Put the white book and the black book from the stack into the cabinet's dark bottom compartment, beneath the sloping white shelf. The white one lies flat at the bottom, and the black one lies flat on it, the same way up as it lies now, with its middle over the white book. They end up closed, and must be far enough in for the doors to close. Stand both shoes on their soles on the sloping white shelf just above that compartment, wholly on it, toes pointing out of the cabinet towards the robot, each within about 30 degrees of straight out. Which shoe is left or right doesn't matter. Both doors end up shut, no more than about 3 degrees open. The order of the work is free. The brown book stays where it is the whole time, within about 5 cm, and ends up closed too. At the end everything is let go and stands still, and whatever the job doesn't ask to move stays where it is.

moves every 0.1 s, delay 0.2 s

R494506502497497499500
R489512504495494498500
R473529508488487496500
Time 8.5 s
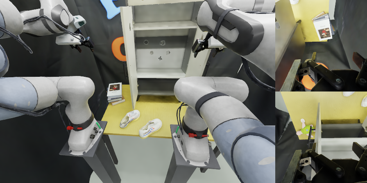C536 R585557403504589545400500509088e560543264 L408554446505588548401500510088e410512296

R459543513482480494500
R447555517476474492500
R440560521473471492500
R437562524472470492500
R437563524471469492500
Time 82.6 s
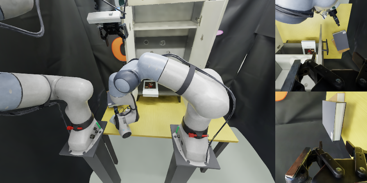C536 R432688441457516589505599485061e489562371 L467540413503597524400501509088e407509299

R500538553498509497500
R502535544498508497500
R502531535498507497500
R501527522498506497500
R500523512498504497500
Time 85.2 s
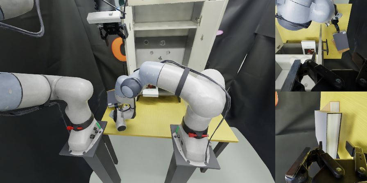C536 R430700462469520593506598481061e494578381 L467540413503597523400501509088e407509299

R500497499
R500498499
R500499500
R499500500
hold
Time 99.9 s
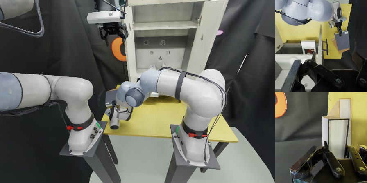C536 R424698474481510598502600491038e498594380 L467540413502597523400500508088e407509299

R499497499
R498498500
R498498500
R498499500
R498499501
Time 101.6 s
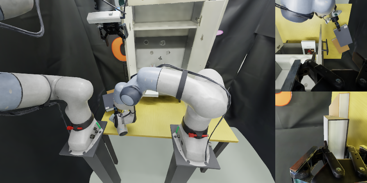C536 R428696456461503592500600497038e492583374 L467540413502597523400500508088e407509299

R539483448503503500490
R550484456503508500490
R559485462503511500490
R566486468503514501490
R569486471503515501490
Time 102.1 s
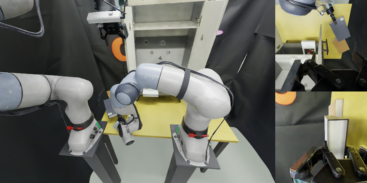C536 R440694435460503591500600497038e488575366 L467540413502597523400500508088e407509299

R571486473503517500490
R570487474503517500490
R570487475503518500490
R570487476503518500490
R571488477503520500490
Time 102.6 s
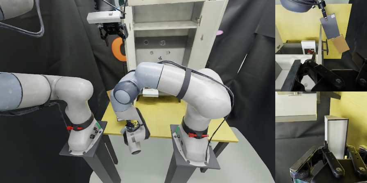C536 R465694424475503597500600497038e487573364 L467540413502597523400500508088e407509299

R572489479503521499490
R573490480503522499490
R574492480503522499490
R576494479503523499490
R576495477503523498490
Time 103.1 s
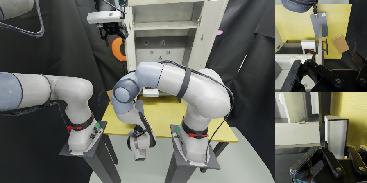C536 R489692415496503600499600497038e487573364 L467540413502597523400500508088e407509299

R563492480503519498490
R550487484503515498490
R531465492504511498490e502480508
R519444498505508498490e502459507
R510427502505506498490
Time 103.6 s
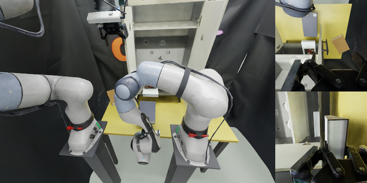C536 R511691410515503599498600498038e488573368 L467540413502597523400500508088e407509299

R505417504504505498490
R505426503503505498490
R507439501502505498490
R509459499501505497490
R509476497501504496490
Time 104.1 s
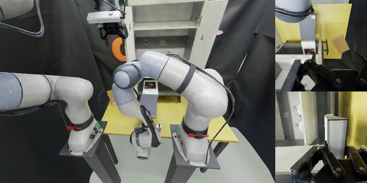C536 R512672412517499599497600502038e489559369 L467540413502597523400500508088e407509299

R508488495501505496490
R507493495501505496490
R505494495501505496490
R505494495501505496490
R503495496501504496490
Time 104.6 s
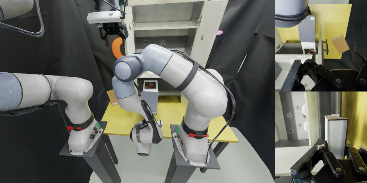C536 R513665412517498599497600502038e490551370 L467540413502597523400500508088e407509299

R501496498501503497490
R500497500
R499499501
R498500501
R498501501
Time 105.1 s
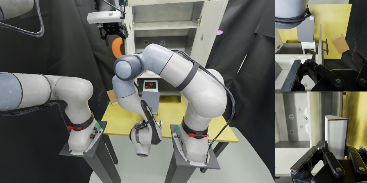C536 R515664411520497598500600502038e491551371 L467540413502597523400500508088e407509299

R498501500
hold
hold
hold
hold
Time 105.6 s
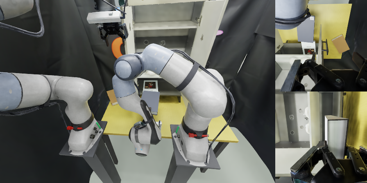C536 R514664411521497598501600503038e491551371 L467540413502597523400500508088e407509299

R501501507
R502501515
R504501535500499501490
R506501555
R507503571499497502490
R509504580498497502490
R509504581498497502490
R508503578497497501490
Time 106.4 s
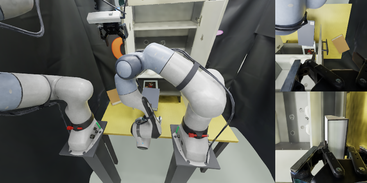C536 R516663425521494598500600506038e493551376 L467540413502597523400500508088e407509299

R506504574497496501490
R504504572497495501490
R503505570497494501490
R503505569497494500490
R502508556497494500490
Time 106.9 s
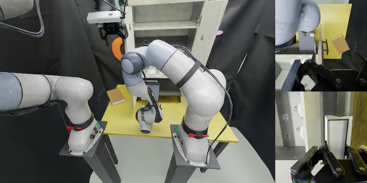C536 R520664450520494598499600507038e499549386 L467540413502597523400500508088e407509299

R501511544497495500490
R498515529497496499490
R496519519497496499490
R495520513497495499490
R495519510497495499490
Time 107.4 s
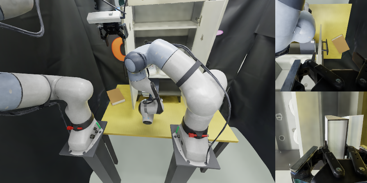C536 R523664469518494598498600506038e503549392 L467540413502597523400500508088e407509299

R496516510498495499490
R497513510498495499490
R497510510498495499490
R497508509498495499490
R497508509498495499490
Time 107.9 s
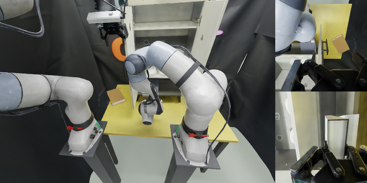C536 R522667470518495598498600506038e503552392 L467540413502597523400500508088e407509299

R497508509498496499490
R498507507498497500490
R499505505
R499503502
R499502501
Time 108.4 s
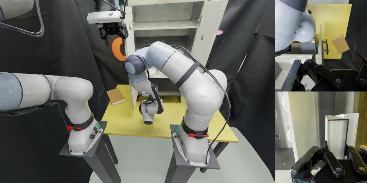C536 R522668472515496599499600504038e503552393 L467540413502597523400500508088e407509299

hold
hold
R500501499500500500524
R500501500500500500524
R500501499500500500524
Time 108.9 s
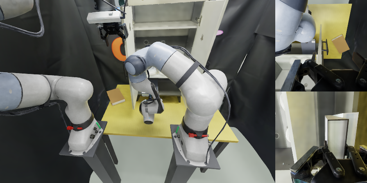C536 R522669472514496599499600504038e503553393 L467540413502597523400500508088e407509299

R500501499500500500517
R499503490499500500506
R498505483
R495505465
R492504449
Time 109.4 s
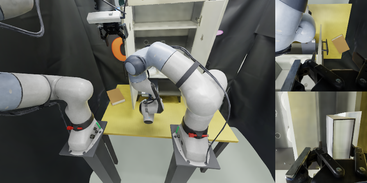C536 R521668473514495599498600505062e503553393 L467540413502597523400500508088e407509299

R494503449498500497500
R497502457498501495500
R501502472495500476518
R504504484492500458518
R506506491490500442517
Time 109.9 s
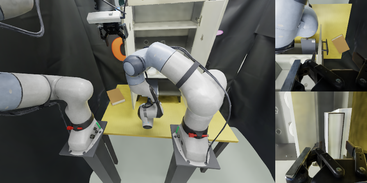C536 R517670462511497599502600503062e501553390 L467540413502597523400500508088e407509299

R506509494488499435505
R505511495487499432500
R504512494486498430500
R503512493486498432500
R503511493486498433500
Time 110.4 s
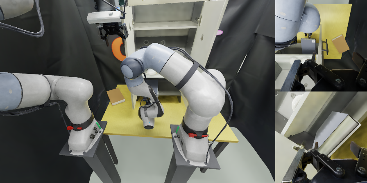C536 R517671462508500600569572494080e498553386 L467540413502597523400500508088e407509299

R504508493489499447500e493495487
R504506493491500460500e495495490
R505504493494501477500
R506503493495502488500
R505501493497502494500
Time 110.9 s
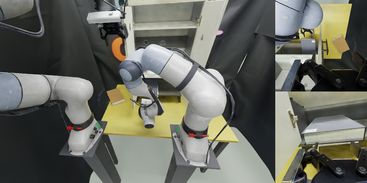C536 R516675462507506600599509493080e496553382 L467540413502597523400500508088e407509299

R504501493497502496500
R504501493497502497500
R504501493497502498500
R503499493498502498500
R503497494
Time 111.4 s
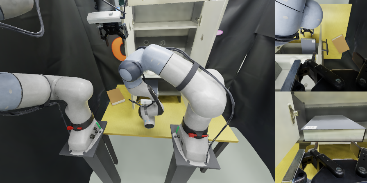C536 R517676462507508599600502492080e496553382 L467540413502597523400500508088e407509299

R502496496
R501497498
R502497500
R502498501
hold
